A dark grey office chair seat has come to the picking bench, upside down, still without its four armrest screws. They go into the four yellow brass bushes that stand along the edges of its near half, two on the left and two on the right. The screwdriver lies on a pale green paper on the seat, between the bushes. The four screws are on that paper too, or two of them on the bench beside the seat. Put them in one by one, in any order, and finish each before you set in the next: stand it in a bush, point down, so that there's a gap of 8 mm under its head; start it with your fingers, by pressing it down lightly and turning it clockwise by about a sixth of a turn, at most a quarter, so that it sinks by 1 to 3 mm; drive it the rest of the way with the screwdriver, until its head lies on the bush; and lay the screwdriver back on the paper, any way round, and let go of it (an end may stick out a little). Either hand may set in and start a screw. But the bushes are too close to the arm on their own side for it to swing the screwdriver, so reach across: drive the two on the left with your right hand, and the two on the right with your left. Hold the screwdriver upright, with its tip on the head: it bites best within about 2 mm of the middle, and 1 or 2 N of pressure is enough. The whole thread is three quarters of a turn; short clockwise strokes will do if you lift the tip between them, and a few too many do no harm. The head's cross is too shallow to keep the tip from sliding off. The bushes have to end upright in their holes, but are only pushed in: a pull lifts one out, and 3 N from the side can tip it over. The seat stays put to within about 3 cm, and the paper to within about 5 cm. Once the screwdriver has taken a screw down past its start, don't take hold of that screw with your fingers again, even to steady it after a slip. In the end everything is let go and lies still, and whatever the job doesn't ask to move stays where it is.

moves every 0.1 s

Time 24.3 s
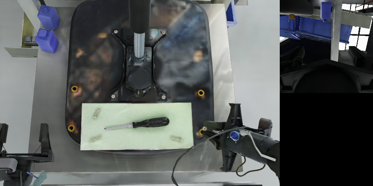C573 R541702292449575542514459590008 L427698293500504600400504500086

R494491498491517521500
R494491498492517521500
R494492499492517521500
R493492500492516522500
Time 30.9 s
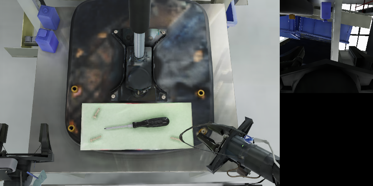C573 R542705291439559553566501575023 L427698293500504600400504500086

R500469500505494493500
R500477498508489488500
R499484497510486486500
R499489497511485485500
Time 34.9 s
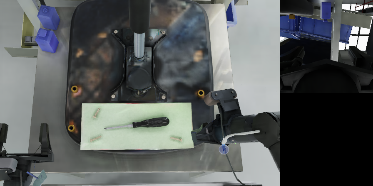C573 R538703288455589511413459473023 L427698293500504600400504500086

R506499507515480490500
R506498507515480489500
R506498508515480489500
R506497510515480490500
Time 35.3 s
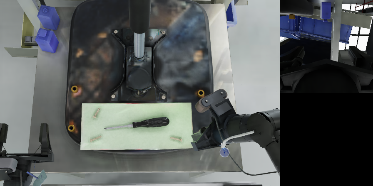C573 R538704287460591509419469451023 L427698293500504600400504500086

R506497510514480490500
R507497510514480490500
R507498510514480489500
R507497509514479489500
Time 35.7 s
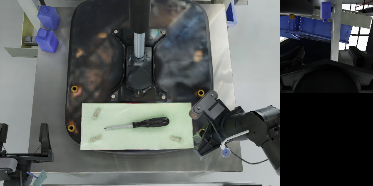C573 R539705288465593509430480431023 L427698293500504600400504500086

R507496509514479489500
R506495510515479490500
R507495509515479490500
R507498509512483491500
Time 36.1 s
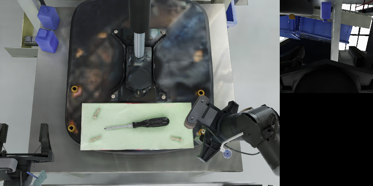C573 R539705288471595509447491416023 L427698293500504600400504500086

R506500510510487492500
R506501510508490492500
R505499510507494494500
R505496510508497496500
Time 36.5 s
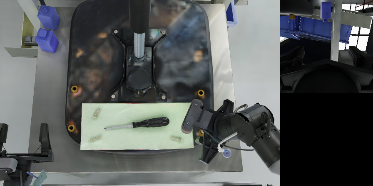C573 R540707288475597507455495411023 L427698293500504600400504500086

R505494510508499498500
R505493510508499498500
R505493510508499498500
R505493510508499498500
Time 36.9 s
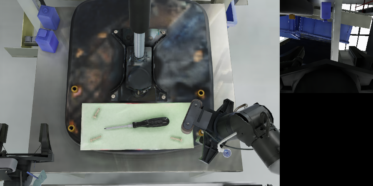C573 R540707288477597508456496410023 L427698293500504600400504500086

R504494509507500499500
R502494507505500500500
R500496504504500501500
R500497503
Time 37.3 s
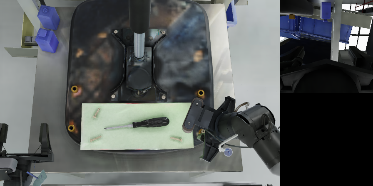C573 R541706290477596512456501410023 L427698293500504600400504500086

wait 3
R501505500498500499500
R501508499497500498500
R500511499496500498500
R500511499496500497500
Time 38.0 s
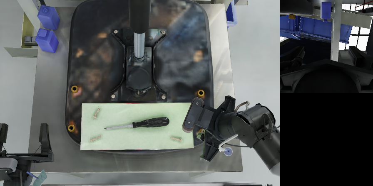C573 R541706290477597513456501410023 L427698293500504600400504500086

R500513498496500497500
R500514497495501497500
R501514497495501497500
R501513497495501497500
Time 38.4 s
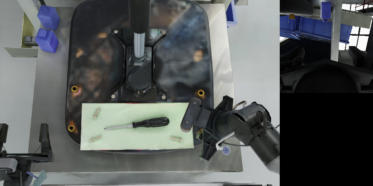C573 R541708291479597511457501410023 L427698293500504600400504500086

R501511497496501498495
R501509496496501498495
R501507496496501499494
R501507496496501499494
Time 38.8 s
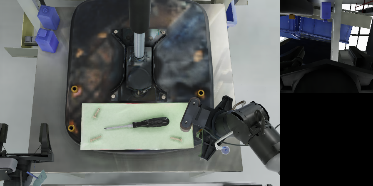C573 R541709291479597510457500410016 L427698293500504600400504500086

R501507496496501499494
R501507496496501499494
R501505497497501499495
R500503497498501499495
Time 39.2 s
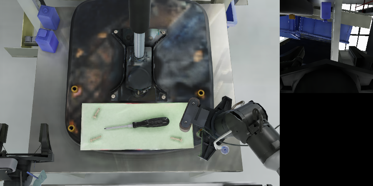C573 R541710291480598509456499410008 L427698293500504600400504500086

R500502498499500500495
R500502498499500500495
R500501498499499500495
R500501498499499500495
R500501498499499500507
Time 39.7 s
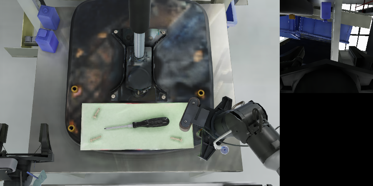C573 R541710290480598509456499410008 L427698293500504600400504500086

hold
hold
hold
hold
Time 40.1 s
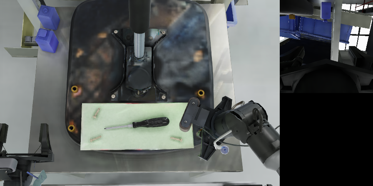C573 R541710290480598508456499410008 L427698293500504600400504500086

hold
R500502499
R500502499
R500502499499508499500
R500502499499515500500
R501502500499522500500
R501502499500523499500
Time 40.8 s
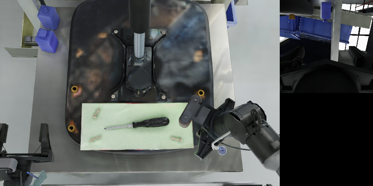C573 R541710290482598510443498418008 L427698293500504600400504500086

R501502499501524499500
R501502499501524500500
R501502500501524500500
R501502500501524500500
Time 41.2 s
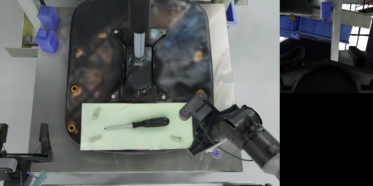C573 R541710290486598514424498436008 L427698293500504600400504500086

R501502500501524500500
R501502500501524500500
R501502500501523500500
R501502500501523499500
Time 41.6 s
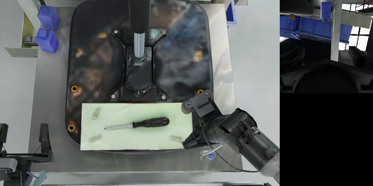C573 R541711290490598518409499458008 L427698293500504600400504500086

R501502500501523499500
R501502500501524499500
R501502500501524499500
R501502500500524499500
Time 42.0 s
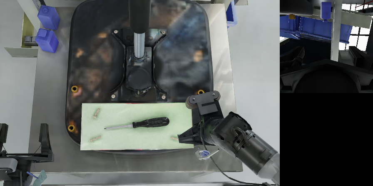C573 R540711290495598521401499483008 L427698293500504600400504500086

R501502500500516499500
R501502501500508499500
hold
hold
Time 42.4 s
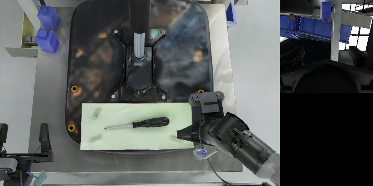C573 R541711290497598521400498493008 L427698293500504600400504500086

hold
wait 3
R501502501500500498516
R501502500500500498516
R501500502501500498510
